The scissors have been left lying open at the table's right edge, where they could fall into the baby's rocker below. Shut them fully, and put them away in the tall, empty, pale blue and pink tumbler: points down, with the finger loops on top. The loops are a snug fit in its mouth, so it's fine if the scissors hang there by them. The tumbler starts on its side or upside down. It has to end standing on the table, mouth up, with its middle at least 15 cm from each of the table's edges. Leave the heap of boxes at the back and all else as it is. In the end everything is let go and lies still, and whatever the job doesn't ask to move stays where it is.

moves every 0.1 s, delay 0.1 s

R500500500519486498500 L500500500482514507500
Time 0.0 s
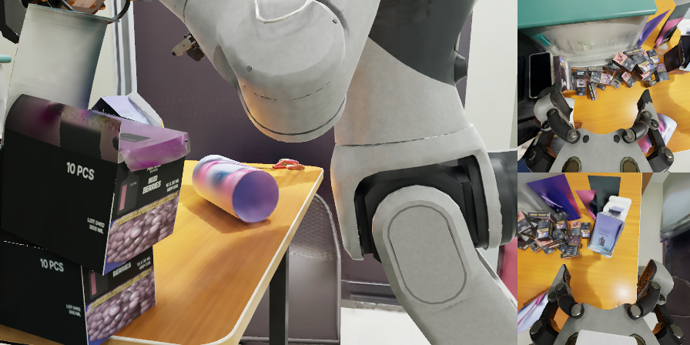C513 R451500557421560509511499599121e560505577 L419494439425557532539499592121e507502368

R500500500537472496500 L500500500465527515500
R501500501544467494500e510450542 L499500498459531518500e488451457
R501500502545467494500e509447539 L500501498458531518500e488447461
R502500505546467494500 L500501497457532518500
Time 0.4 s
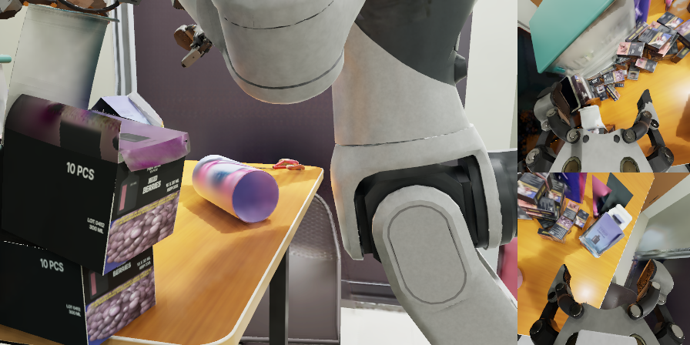C513 R450500556421560508467446578121e563493586 L419494439425557533565554553121e504490358

R501500504545467495500 L500500499458532517500
R501500503545467495500 L499499499458531517500
R501500503545468495500 L499499499459531518500
R503507491528477491500 L499500499459532518500
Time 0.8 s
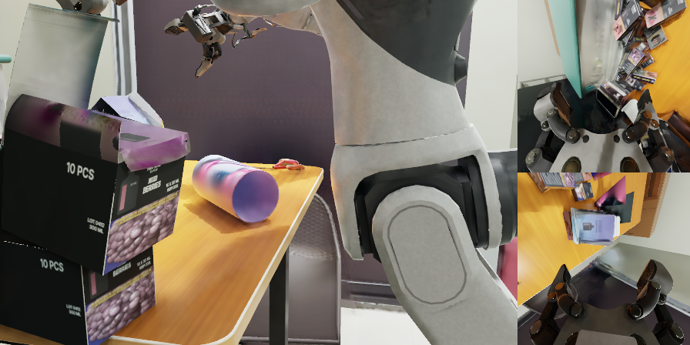C513 R450500557421560509440420506121e562482593 L419494439426558533554581478121e500475351

R506516480513488486500 L500500498459531518500
R503514477506492489500 L510507506475518507500e490484500
R501510480504493492500e479495501 L521515515490506496500e485500509
R503510484504494492500e482488503 L526517522495503493500
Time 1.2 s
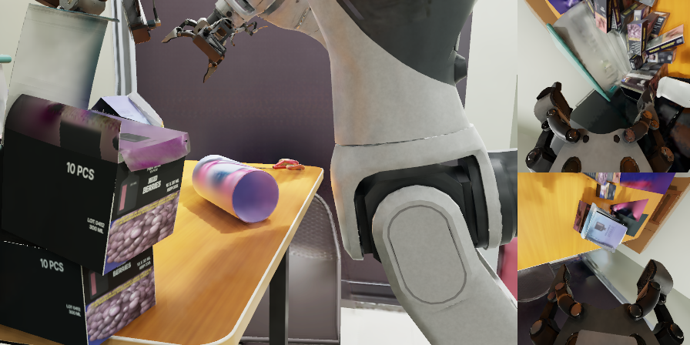C513 R453506549431572507428432486121e556482592 L423497441429563531533569436121e497469350

R502505492504496494500 L519511517497502495500
R502506492503495495500 L519511517496503495500e483496510
R505510491504493493500 L522514518495503494500e479494513
R507513490505493492500e488488502 L526516522495503493500
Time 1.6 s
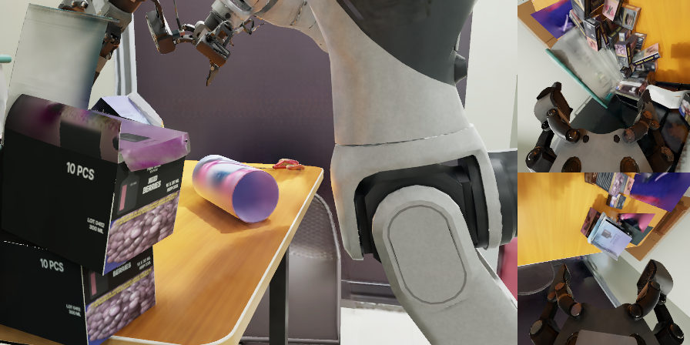C513 R455510546438578507423441476121e551479593 L432504448436571528538561431121e491470355

R504508492503495495500e490484504 L518511517496503496500
R505507496504495495500 L519512517495505495500e482496515
R507509497504493493500 L523515517493505494500e479494518
R508511494504492492500e491470506 L525517520492506494500
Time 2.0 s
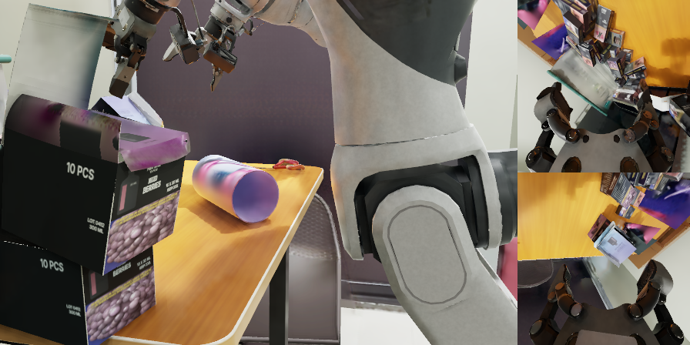C513 R458514542445584504420450466121e548474594 L440510454443578525539552424121e483470361

R505506500504495495500 L517512515495504496500
R506507500505494496500 L518512515495506496500
R511512499505491493500 L522515517492508494500e479486521
R511511500505491493500 L524516518492509494500e477482524
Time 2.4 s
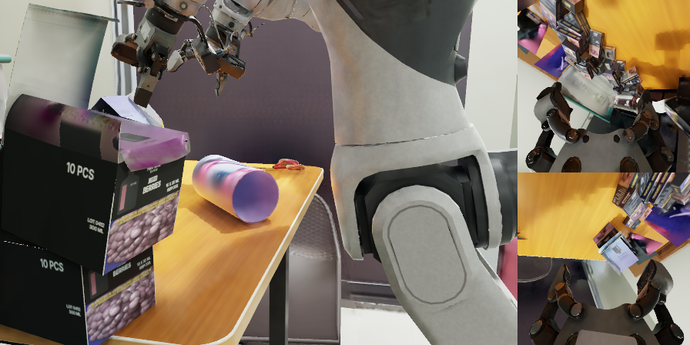C513 R462519540453588503420459455121e545463596 L450516461453585522536542416121e476469369

R511510504506490494500 L520514516491510496500
R515514503507488492500 L524517517490513494500
R511509504505492494500 L517512513493510496500
R512509505505490495500 L515511510492510497500
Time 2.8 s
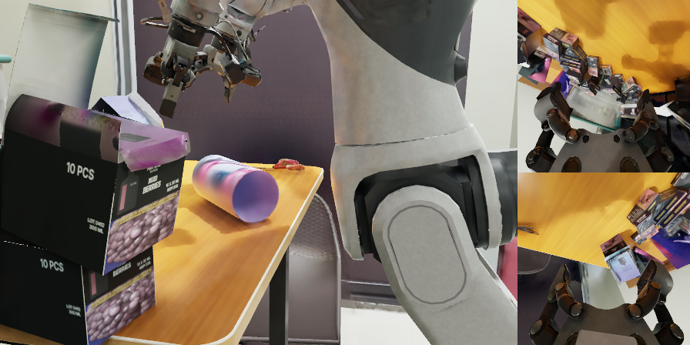C513 R467524540462592503424471442121e543450596 L458522467461590518525529408121e468462380

R518515505505486493500 L520515512490514495500e482460530
R524518508506484491500 L520514513490517495500e483449535
R524518510506484492500e501475496 L515512511491517497500
R526518512505483492500 L514511509491517498500
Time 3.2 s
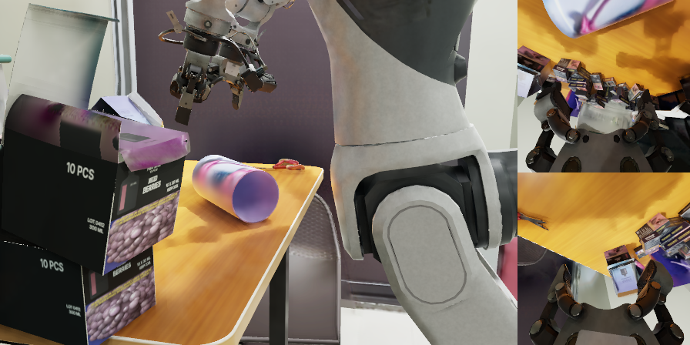C513 R476532542471596502437483425121e544441595 L467528473473595514505516401121e463447392

R528519512505483492500 L514511508491518497500e497455539
R529519514504484493500 L512510507492518497500e501458537
R530519514503483493500e502474493 L509509506492518498500
R519511510502491495500e495472491 L504505504495511499500
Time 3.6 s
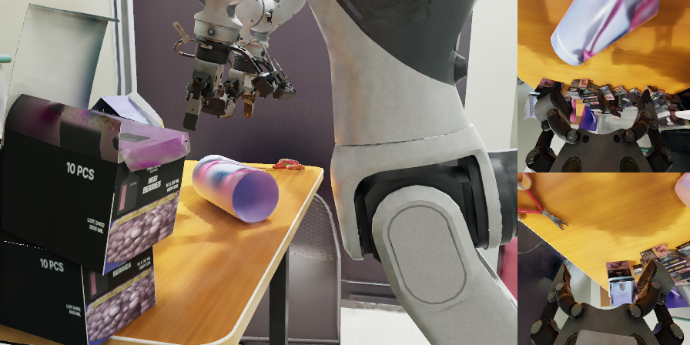C513 R487540546481598500457491410121e546435594 L474533476482598509480505402121e462434404

R517510515504490496500 L504505503497510499500e503485517
R522514515502485496500 L508507504496515498500e504484520
R521512512502490495500 L505505502496511499500
R520511513502490496500e495483491 L505505503496511499500
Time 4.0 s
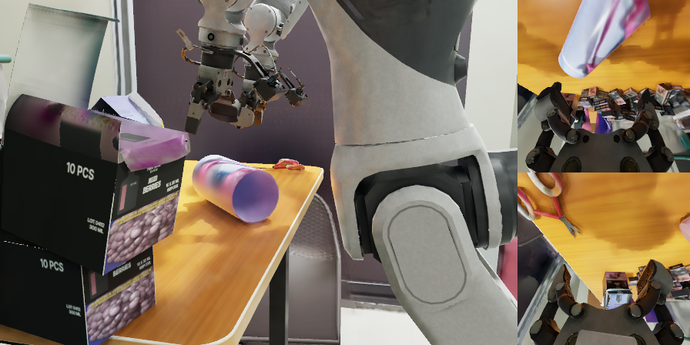C513 R495544551486599501470497405121e545427591 L477535477486599507465502407121e464428412

R524514515502486496500e494481490 L507506504496515498500e508481523
R523512516503489495500 L506505503497511498500e510476524
R521511515501489496500 L501503500497511500500
R524514518501486496500 L504504502497515499500
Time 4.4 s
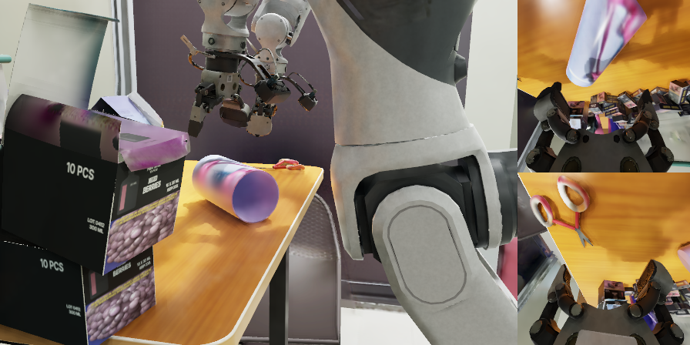C513 R502549556490600500489499401121e544423589 L480537479490599505448499415121e467422420

R522512518502490496500 L504504502497512498500e513481522
R522512517502490496500 L503504502497511498500e515480524
R523513518501487497500 L501503500497513500500
R523512518501489497500 L502503500498512500500
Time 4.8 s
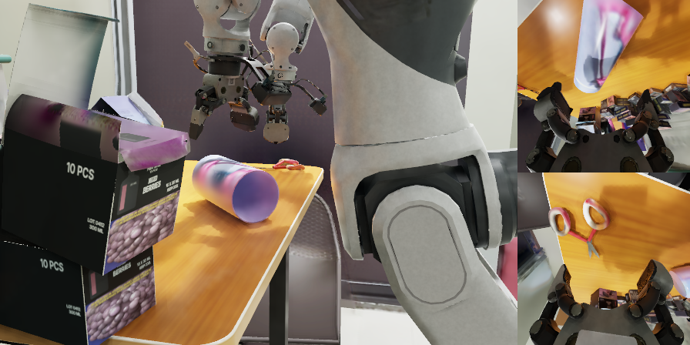C513 R511554562495600500507500400121e542421588 L483539480494600503433498426121e470417427

R520510516501491497500 L503503501498510499500
R517509513501492497500 L502503501499509499500
R515508511501494497500e484496492 L501502501499507499500
R512506509500495498500e482496490 L501502500499505499500
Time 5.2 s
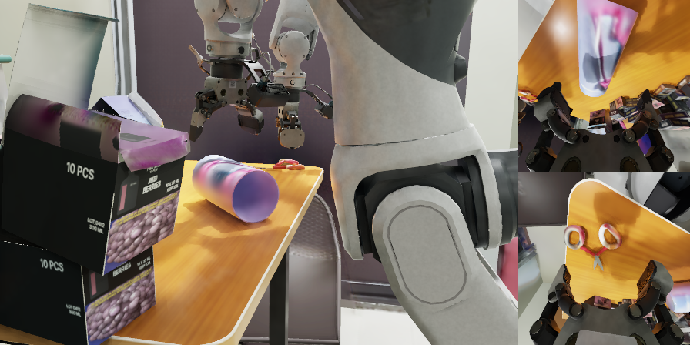C513 R518558567498600500518500402121e540420586 L484540480497600501424498435121e472416430

R510505509501495498500 L501501501499505499500
R508504507501496499500 L501501500499504500500
R506503505500497499500 L500501501500503500500
R505503504e485498491
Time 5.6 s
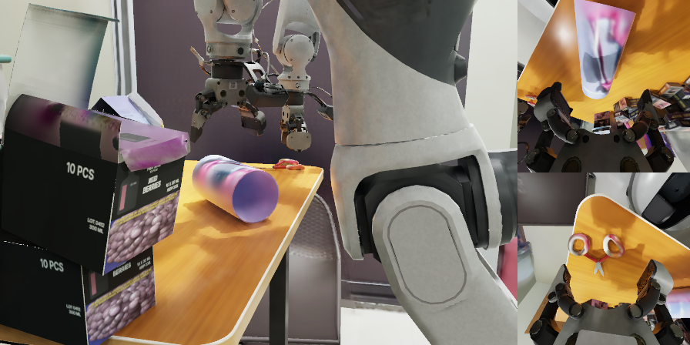C513 R521559569499600500524500403121e535419584 L485541480498600501420499440121e473415432

R502502503e483497489 L501501500499506499500
R503501503 L503502501498510498500
R502500502 L503503502498511499500
L502503501499508499500
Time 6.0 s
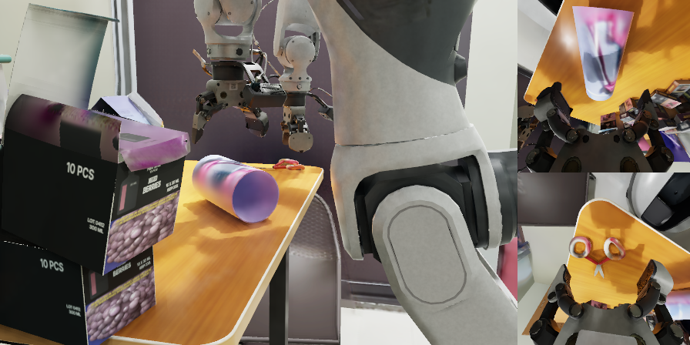C513 R522560569500600500524500403121e532418581 L486541480500600499414499450121e473415433

Re493498495 L501501500500504500500
Re493498495
hold
hold
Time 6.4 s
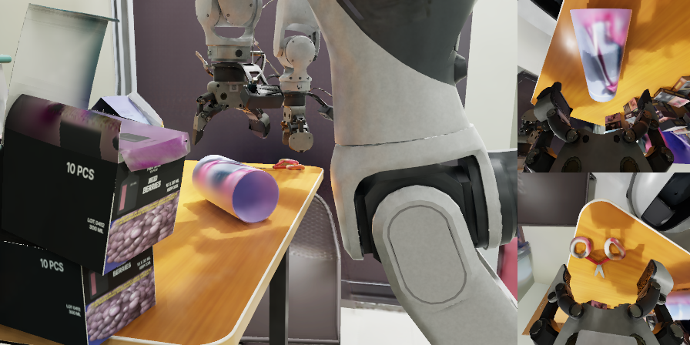C513 R522560570500600500524500403121e530418581 L487542480500600499412500453121e474416435

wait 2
R500503499500502500490 L502515499
R501506499500504500490 L505530499
R500507498500504500493 L508534496
R501508498500505500489 L505534497
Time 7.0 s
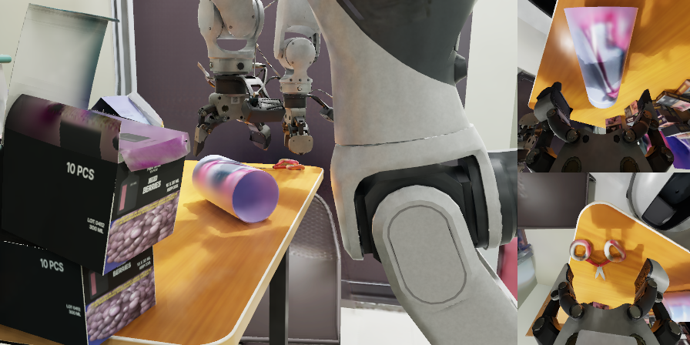C513 R522562570500600500520500402112e530420582 L488550480499600499412499453121e472421438

R501509498500505500490 L502533499
R501508498500505500493e496508502 L502528499
R500509498500503501500e494508501 L502522499e492525500
R500509499 L501519499e492523497
